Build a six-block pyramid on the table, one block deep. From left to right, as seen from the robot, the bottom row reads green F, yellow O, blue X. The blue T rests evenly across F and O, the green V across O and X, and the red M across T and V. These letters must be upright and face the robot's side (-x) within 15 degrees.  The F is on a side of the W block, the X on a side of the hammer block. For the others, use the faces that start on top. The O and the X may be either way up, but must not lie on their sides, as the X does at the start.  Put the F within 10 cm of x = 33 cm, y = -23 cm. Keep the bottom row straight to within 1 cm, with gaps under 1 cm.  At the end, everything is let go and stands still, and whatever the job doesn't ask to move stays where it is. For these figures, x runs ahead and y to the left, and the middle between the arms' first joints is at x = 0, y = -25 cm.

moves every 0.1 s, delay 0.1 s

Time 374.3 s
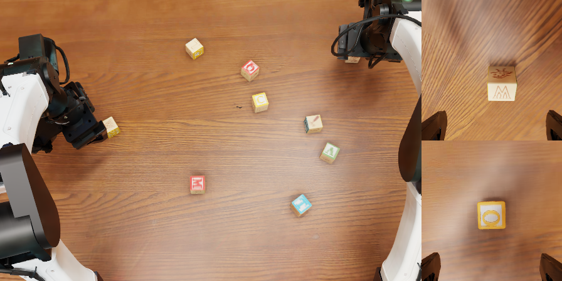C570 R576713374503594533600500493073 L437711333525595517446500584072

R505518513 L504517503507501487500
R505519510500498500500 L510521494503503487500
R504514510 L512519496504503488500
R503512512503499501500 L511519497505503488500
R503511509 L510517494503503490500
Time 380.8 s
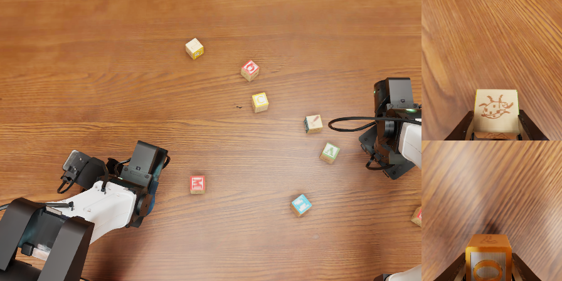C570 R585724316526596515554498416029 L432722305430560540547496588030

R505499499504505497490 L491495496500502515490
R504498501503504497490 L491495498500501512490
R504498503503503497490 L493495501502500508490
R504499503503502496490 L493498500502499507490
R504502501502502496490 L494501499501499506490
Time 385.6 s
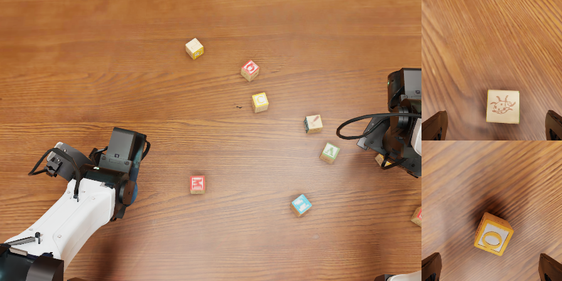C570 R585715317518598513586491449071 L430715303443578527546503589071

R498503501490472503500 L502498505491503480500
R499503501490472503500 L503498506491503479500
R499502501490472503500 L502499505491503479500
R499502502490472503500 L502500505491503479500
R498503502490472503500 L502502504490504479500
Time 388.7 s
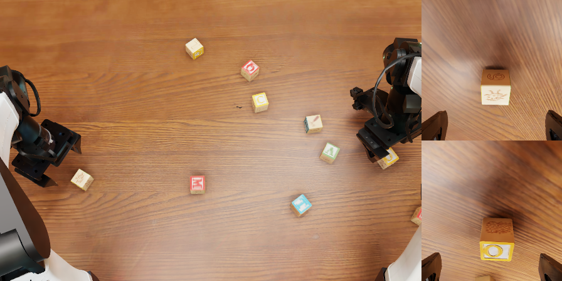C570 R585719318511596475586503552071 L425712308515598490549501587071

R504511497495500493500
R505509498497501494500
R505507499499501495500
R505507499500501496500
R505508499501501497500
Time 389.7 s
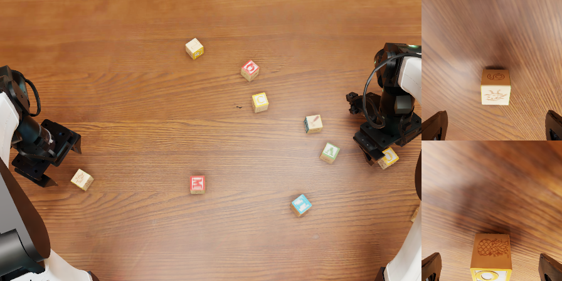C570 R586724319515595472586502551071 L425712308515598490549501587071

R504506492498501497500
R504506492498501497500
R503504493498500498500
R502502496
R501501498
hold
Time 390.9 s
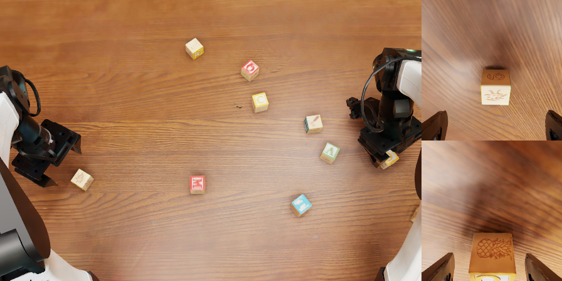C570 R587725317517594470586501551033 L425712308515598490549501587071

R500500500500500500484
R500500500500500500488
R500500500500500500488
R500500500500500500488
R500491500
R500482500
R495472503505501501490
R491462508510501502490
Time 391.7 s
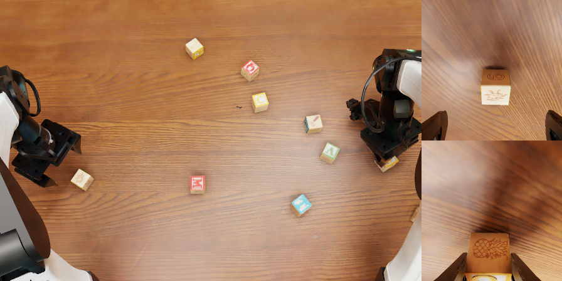C570 R587723315517593467586502551029 L425712308515598490549501587071

R482457513519504504490
R473457513525505506490
R463465509527506508490
R459472506526507510490
R457477504524508510490
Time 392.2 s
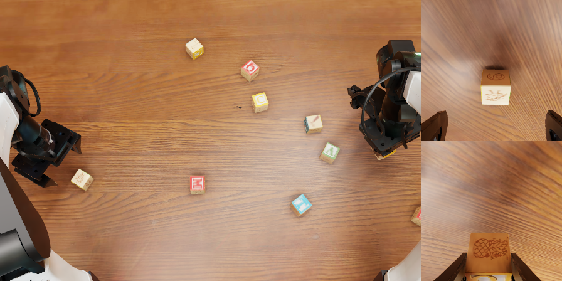C570 R579712318513599494588491546029 L425712308515598490549501587071

R456480504524508511490
R456483504524508511490
R456484502524509511490
R456486501524509511490
R457488501523509511490
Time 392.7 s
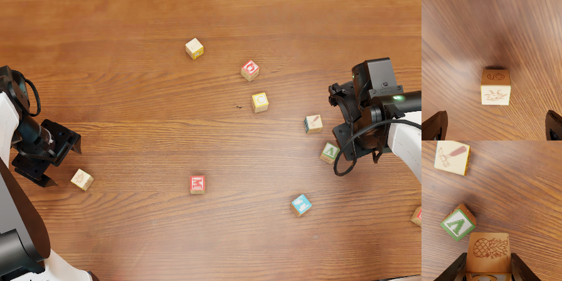C570 R560708321502595532593487535029 L425712308515598490549501587071

R460491501523510511490
R462494502523511510490
R465496501523511509490
R467497501523512508490
R470499502523512508490
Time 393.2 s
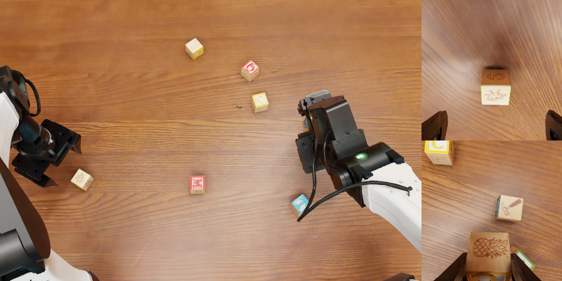C570 R543709323493581558596489526029 L425712308515598490549501587071

R472501503523513508490
R475506503523513507490
R478513501522513506490
R482518500521513505490 L502508499496501493500
R486518500520513504490 L504515498493502487500
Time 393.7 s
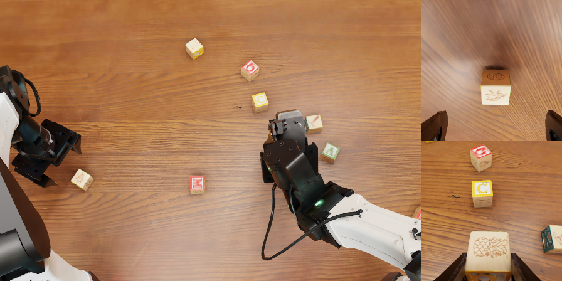C570 R527713325490555583599497514029 L425712308516598488549502587071

R495513500514511501490 L503515499494502487500
R500513500511510500490 L504514500496502487500
R499509502511509501490 L505510502498502488500
R497512501509507501490 L505511501498502489500
R498510500507505500490 L505510499498502490500
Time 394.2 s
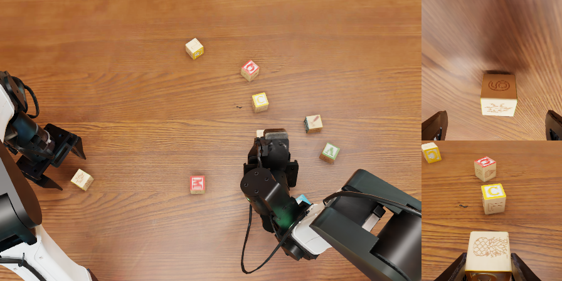C570 R523721325497539592600499504029 L426719307532592477551504586071

R499506501506504500490 L504509500500502493500
R498504501504503500490 L504508501501501495500
R498503501 L504508501502501497500
R496502502 L504509501
R495502503 L505510498
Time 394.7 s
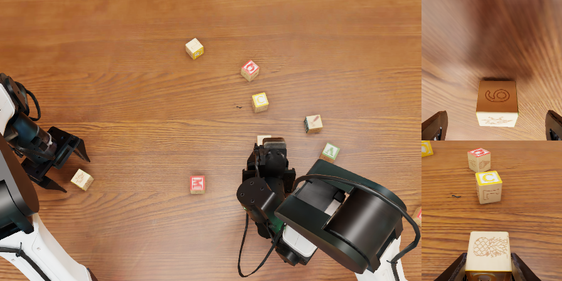C570 R524725325499537593600498501029 L426721308534591477552502586071

R495502503 L507511495
R494499503 L507509494499501497500
R494499502 L507507494498501497500
R494499502 L506505494
R494499502 L505505495
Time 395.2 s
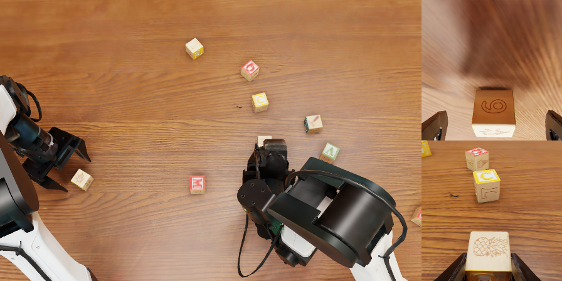C570 R524726325500535594600499501029 L427723308534591477551502586071

R494499502 L505505496
R493499502 L505504496
R494499502 L505504496
R495499502 L503502497
R497499501 L502501499
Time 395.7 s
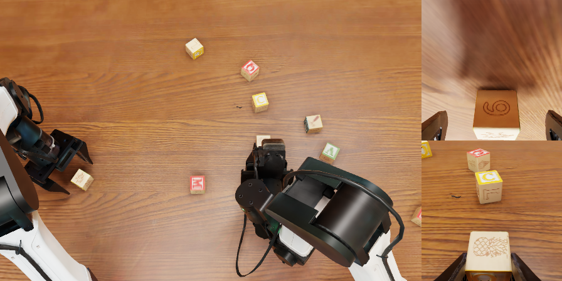C570 R524726325500535594600499500029 L428724307536590476552502586071

R497499501
R498499500
R498499500
hold
hold
R499499500500499500540 L500500500500500500460
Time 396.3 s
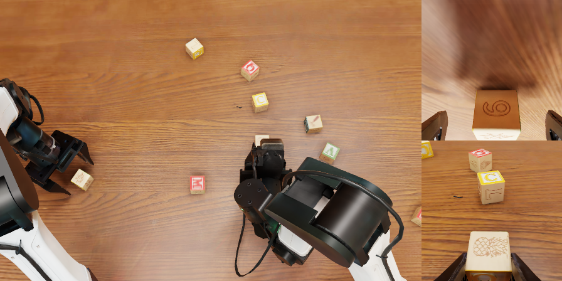C570 R523726325500535594600499501029 L428724306536590476552502585071

R500499500500499500540 L500500500500500500460
R500499500500499500528 L500500500500500500465
R501499500500500500505 L500500500500500500483
L500500500500500500486
R501499501 L500500500500500500486
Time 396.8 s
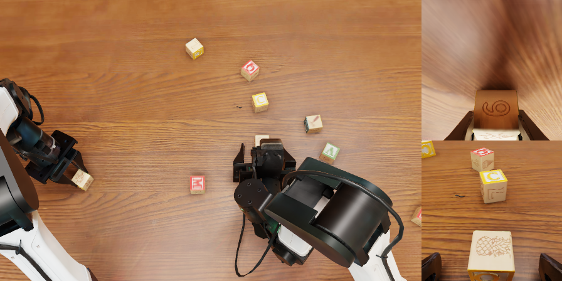C570 R523726325499535594600499502072 L428724306536590476552502585030

L500500500500500500486
hold
R501495498 L500492500
R501491496 L500483500
R501485492 L505479503506505499490
R501480489 L508476509513510499490
R504481488499503503500 L513474513519514498490
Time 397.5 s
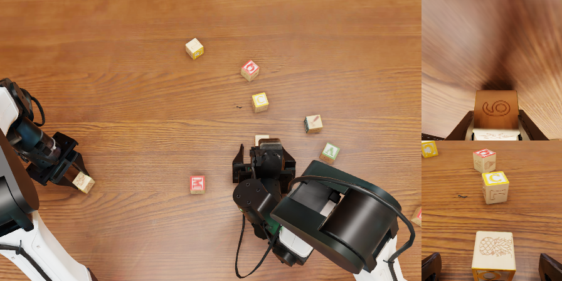C570 R522723323498537593600497503072 L430721306537590476557498582030

R506482489497505504500 L517475512522516497490
R507483491494508507500 L519478510521518496490
R506483492493510510500 L520480509521519495490
R504481495493512514500 L521481509521519495490
R499477499494513517500 L522481509522519494490
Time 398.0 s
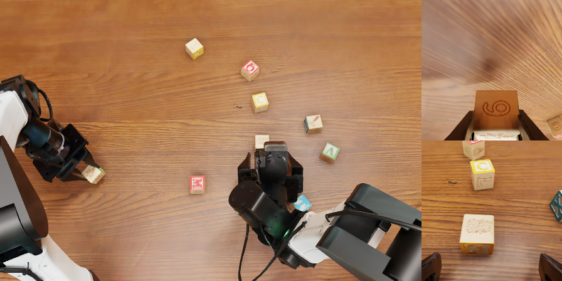C570 R527721318506550587600494497072 L437717309538592488571479567030

R497478500494513517500 L522481509522519494490
R496481499494512517500 L522482510522519494490
R496483499493512517500 L523482509522519495490
R498484498492512517500 L524482509522519494490
R497483498492512516500 L524482509522519494490
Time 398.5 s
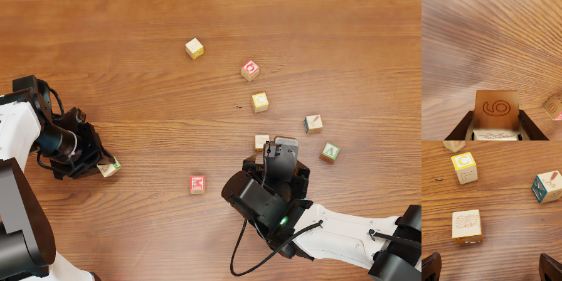C570 R528716314511563577599501484072 L446713311544590501582460541030

R498484498492512516500 L524483509522519494490
R499485499492513515500 L525483509522519494490
R501486498491513515500 L525482508522519494490
R501486498491512514500 L525482508522519494490
R501487498491512514500 L525482508522519494490
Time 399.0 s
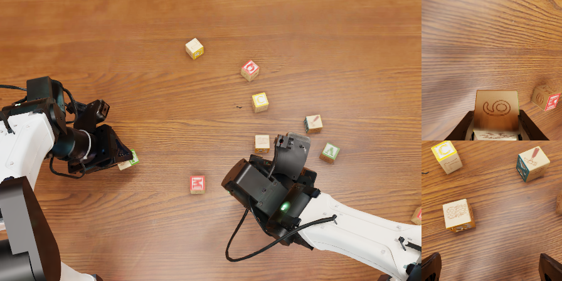C570 R531713310514576564595507471072 L455711314551585511585448509030

R501488497491512514500 L525483508522519494490
R501489497490512513500 L525483508522520493490
R501489496490512513500 L525483508522520493490
R501489497491511512500 L526483508522520493490
R502490496490511512500 L526483507522519493490
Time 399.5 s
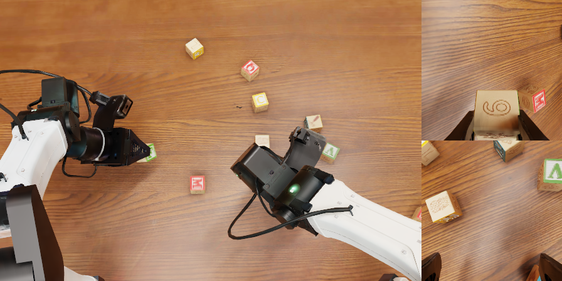C570 R534711306513587547589511456072 L465709318562577517578444472030

R502490496490511512500 L526483506522519493490
R502491496490511512500 L526484506522519493490
R502491495490511511500 L526484506522520493490
R503492495490511511500 L526485506522520493490
R502492495490511511500 L526487505521520493490
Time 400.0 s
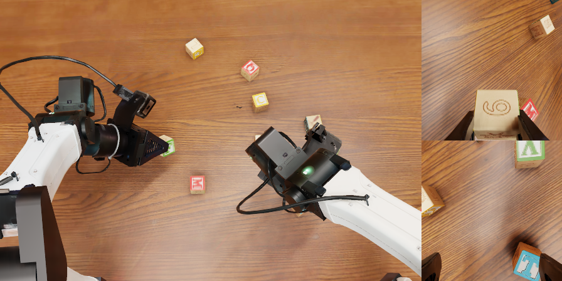C570 R537710302509595530582510443072 L475706321571568520564451441030

R503493495490511511500 L526490504520520493490
R503493495489510511500 L526492503519520492490
R503494495489510510500 L526493503519520492490
R502495496489510510500 L526492504519520492490
R502497495489510510500 L526492505520520492490
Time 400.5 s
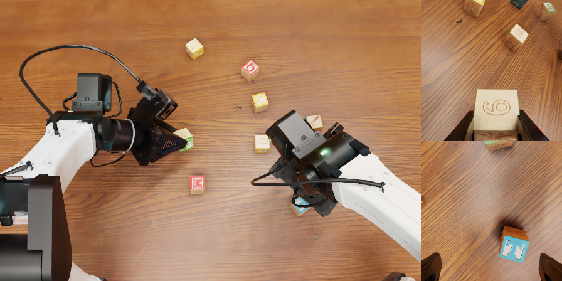C570 R540710299502599513573508432072 L485707322580558515543462418030

R503499495489510509500 L526490507521520492490
R503502494488510509500 L525489510522519492490
R503503494487510509500 L525487512523519492490
R502505494487510509500 L525488512524520492490
R501505495487509509500 L525489512524520492490
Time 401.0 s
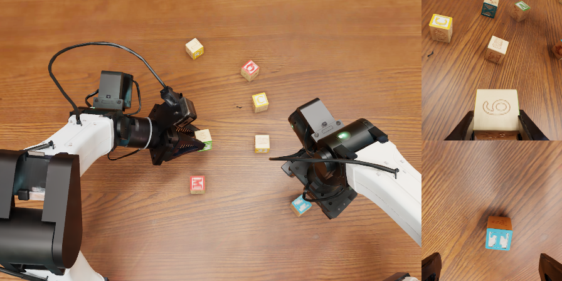C570 R544711295494600497563502422072 L494708323586550506519480404030

R499502497491506507500 L521494511521517492490
R497500500495503504500 L516496510518513493490
R496498502498501503500 L512497508514510494490
R498498503 L508493508510507495490
R499499503 L506493508508505496490
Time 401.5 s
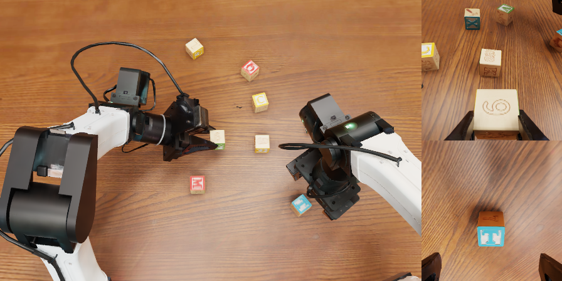C570 R543712294490599492560500420072 L499712324589546501504493400030

R500499503 L504493508506503496490
R500499503 L503496507504502496490
L503498507504501497490
L503499507503501497490
L503497505502501497490
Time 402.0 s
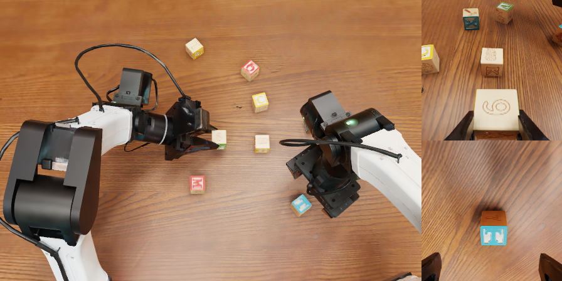C570 R543711295489599492560500420072 L499713325589545501503497400030

L502496503501501497490
L502493504502501497490
L503492504502501497490
L502492504502501497490
L502492504502501497490
L502493504502501498490
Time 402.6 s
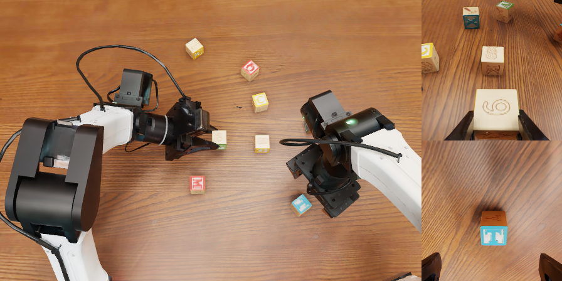C570 R543711295489599491560500420072 L499714325590544501502497400030

L502494504
L501496503
L500498501
hold
hold
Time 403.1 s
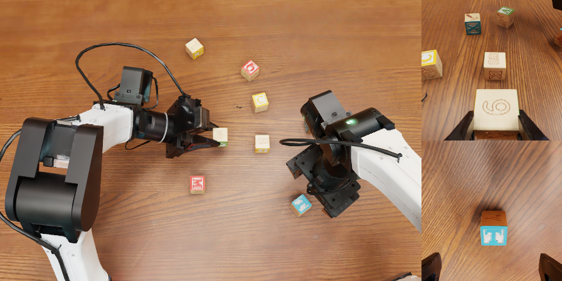C570 R543711295489599491560500420072 L500712326590543501502498400030

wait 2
L507505500
L515511500
L520518499
L519525494494498501490
L515525492492497502490
L513521491491496503490
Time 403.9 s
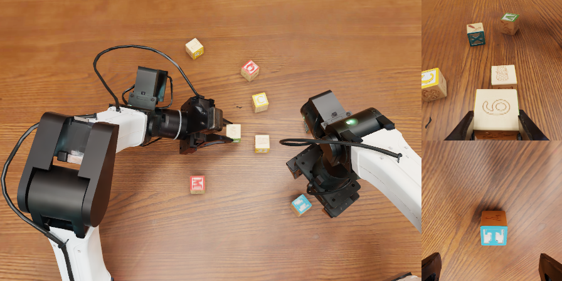C570 R543711295489599491560500420072 L508715328592540501499506400030

L511517492491496503490
L509515493492496503490
L506516494492497504490
L504517494493497504490
R497511497498500504500 L502515496495497503490
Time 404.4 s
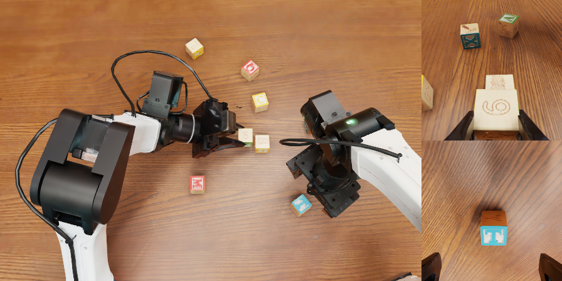C570 R543711295489599491560500420072 L513718326591541500499502400030

R496520494495500506500 L501513497496497503490
R497522491494499506500 L499512497496497503490
R498524486493499505500 L499514496496497503490
R497522487495499505500 L498514497497497503490
R498521488495499504500 L497515496496498503490
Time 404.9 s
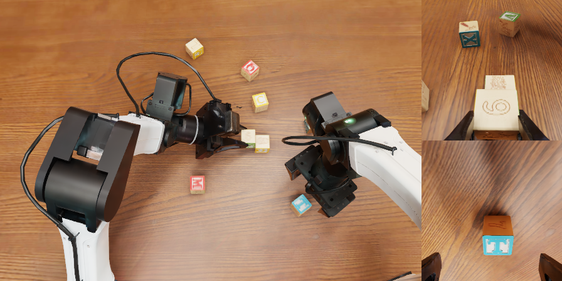C570 R542717295483598488559501420072 L514718327591541501500502400030

R499519487495499503500 L497515495496498503490
R500515488496499502500 L497513495497498503490
R500514488497499502500 L497512496497498503490
R500514489497499501500 L497512496498498502490
R500515489497499500500 L497513496498498502490
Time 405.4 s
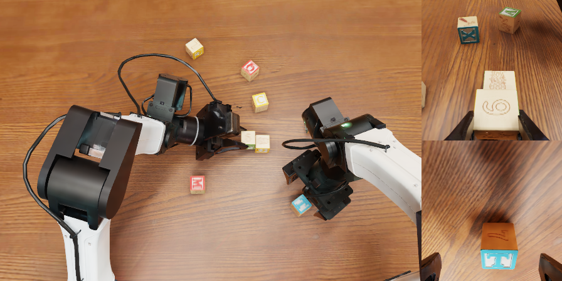C570 R541722294480597486560501420072 L514720327591541501500502400030

R500515489497499500500 L497514495497498503490
R500513489 L497514494496498503490
R501510488 L497513494497498503490
R501508489 L497512495497498503490
R500507489 L497511495497498503490
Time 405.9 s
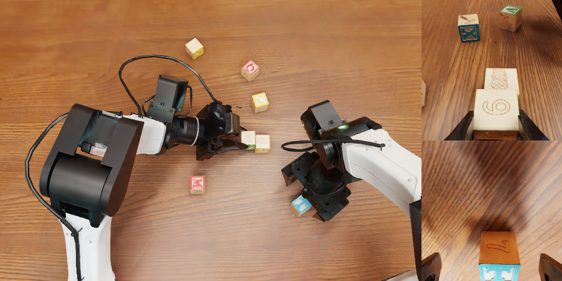C570 R541724294480597486560501420072 L514721327591541501500502400030

R500507490 L497511495497498503490
R501507490 L497511495497498503490
R501505492 L497509495497498502490
R500503495 L498506497
R499501498 L499502499
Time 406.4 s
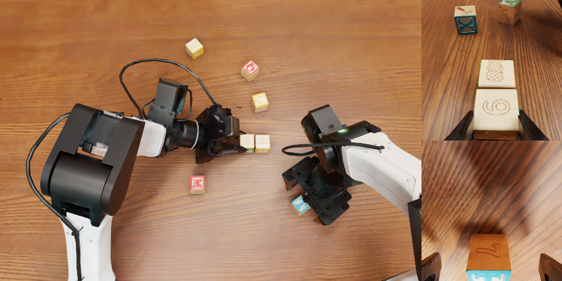C570 R542725292480597484560499420072 L514723326590543501502499400030

hold
hold
hold
R500500499500500500460 L500500500500500500540
R500500499500499500460 L500500500500500500540
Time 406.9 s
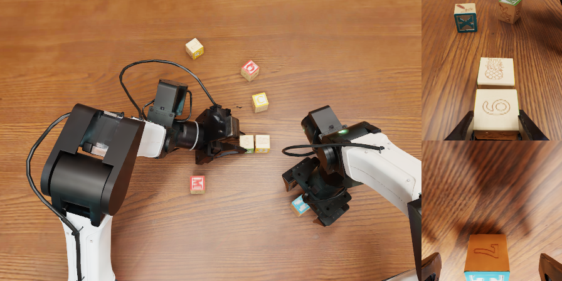C570 R541725292480597484560499420051 L514724326590543501502499400045

R500500499500499500466 L500500500500500500527
R499500500500500500484
R500500500500500500488
R500500500500500500488
R500500500500500500488
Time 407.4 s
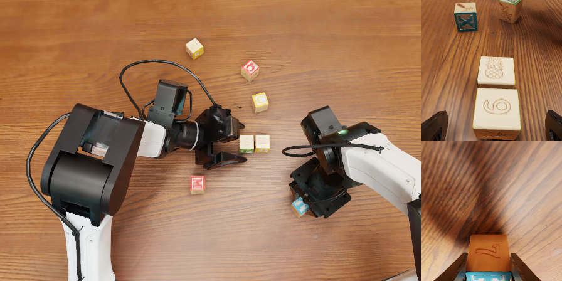C570 R541725292480597484560499420029 L514724326590543501502498400071

hold
R500493500 L494493501
R500487500 L489487501
R498481503504497499490 L482477501501496500500
R495476509510495498490 L477466505504493500500
R493474515516492496490 L472460504503486501500
R493475518519491494490 L469464502500481503500
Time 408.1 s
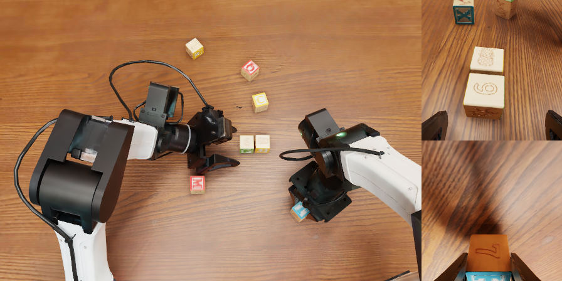C570 R540722290482597485564500424029 L507719323589545505508494400071

R494478518520490493490 L465471499497476505500
R495479519520490492490 L463475499495474505500
R496480519521491491490 L462477500495473506500
R495481520521491491490 L461478500494472506500
R494481521522491492490 L460480499494472506500
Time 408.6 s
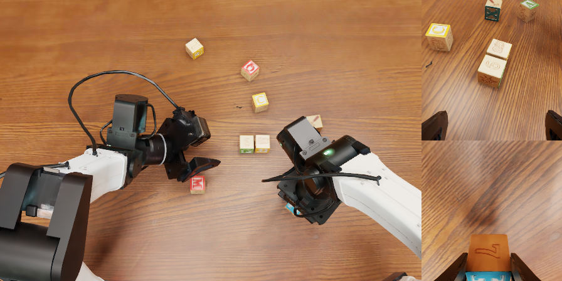C570 R536717291492600502577507437029 L494710320581552527537490408071

R494482520522491492490 L459482497494472506500
R494483520522491491490 L459483497494472506500
R495484518521491491490 L458483497495472506500
R496485517521491490490 L457484497495472507500
R497485517521491491490 L457485496495472507500
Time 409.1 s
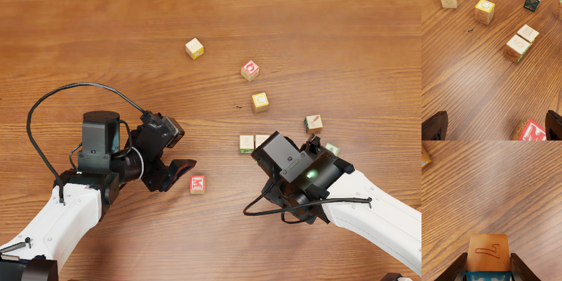C570 R531714296498597524587513452029 L480705315564562545566485426071

R497487516521491490490 L457485495495472507500
R498487516521491490490 L456485495496471507500
R497487516521490490490 L455486494496471507500
R498487516521490490490 L455486494496471507500
R497487516521490490490 L454486494496471507500
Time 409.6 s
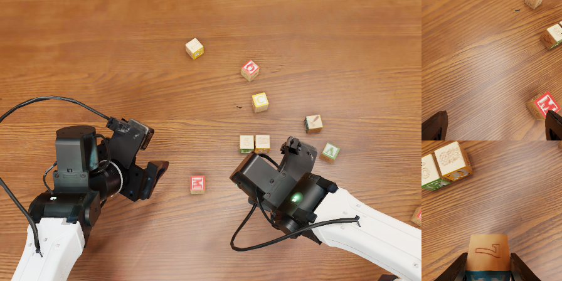C570 R526712299501589545594514470029 L465701310541572556587486454071

R497487516521491489490 L454483495497471508500
R497488516521491489490 L453479497498472508500
R497489515521491488490 L453474499500472509500
R502492511515494490490 L465476503502479507500
R503494510514495490490 L468478502502481507500
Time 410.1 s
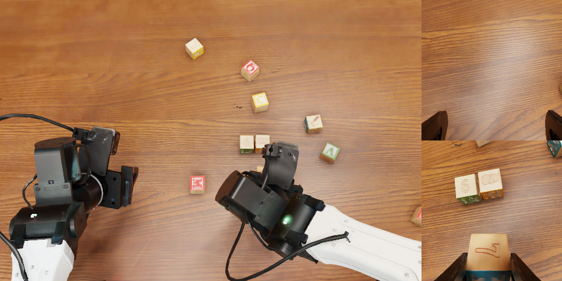C570 R521710303499577563599511487029 L451699305517580557598490484071

R502493511514495491490 L468480499501481506500
R501494510513495491490 L468479498502481506500
R504494508510497492490 L475479502504486506500
R504495508509498493490 L478480502503488505500
R502495507509498494490 L479482501502489505500
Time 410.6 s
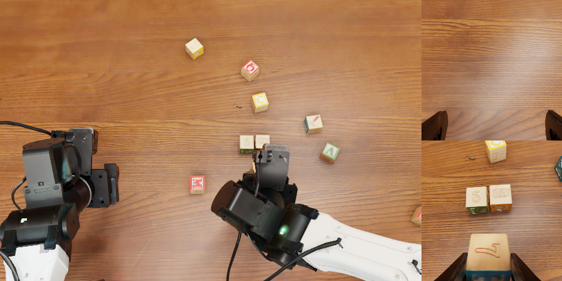C570 R519710306498569572600506497029 L443697303504583555600494502071

R502495507508498494490 L479482501503489505500
R503495506508499494490 L481483501503490505500
R503495506507499495490 L482483501503490504500
R503495506507499495490 L482482501503491504500
R503496506507499495490 L482482501503491504500
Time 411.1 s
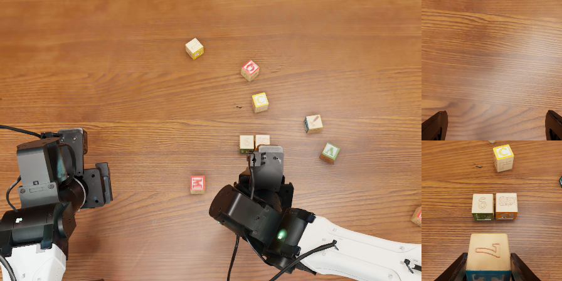C570 R518709306497565576600503501029 L439697302497584553599497511071

R503496505507500495490 L484483501503492504500
R505496504505501496490 L487484503503494504500
R505495504504501497490 L489484503504495504500
R505495504504502498490 L491485503504496503500
R505495504504502498490 L492486503504497503500
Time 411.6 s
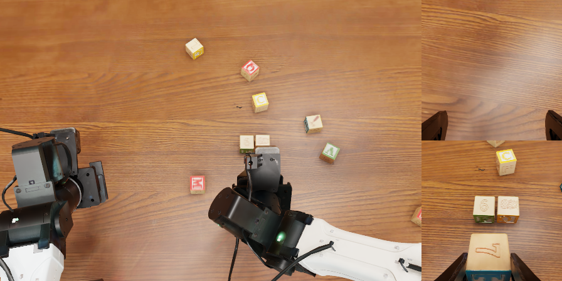C570 R518710307497563578600500503029 L437696301494585553599498515071

R504495504503502499490 L492485503504497503500
R502496503 L492486503504497503500
R501497502 L493487503503498503500
R501498501 L496492502502498502500
L498496500
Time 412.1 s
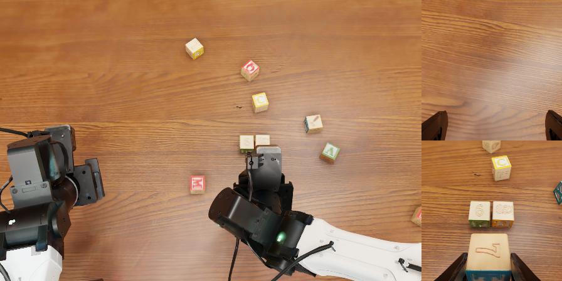C570 R519709308500561579600498502029 L435693302491583555599500517071

hold
hold
hold
hold
R500497513508500501490
R501495527515501501490
